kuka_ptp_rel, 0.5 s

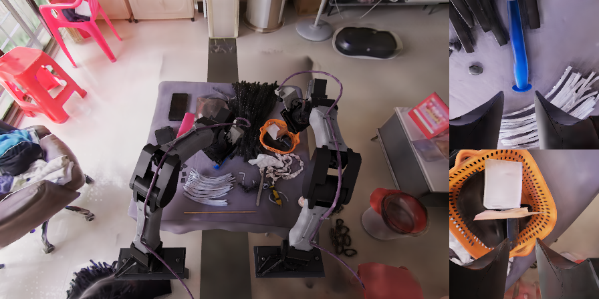R joints -10 111 94 -44 -19 -45, 458 -282 128, 50 23 -83, 60 -79 14, 29. L joints -31 120 92 -49 3 12, 357 11 45, 17 -17 -97, -70 -72 0, 33. Camera -86 -23 886, 51 1 -86, -1 -100 -1

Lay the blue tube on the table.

R: GRIP(28.1)
L: PTP_REL {A1 -0.13, A2 1.45, A3 -1.22, A4 2.70, A5 -0.04, A6 -0.14}
L: GRIP(34.5)
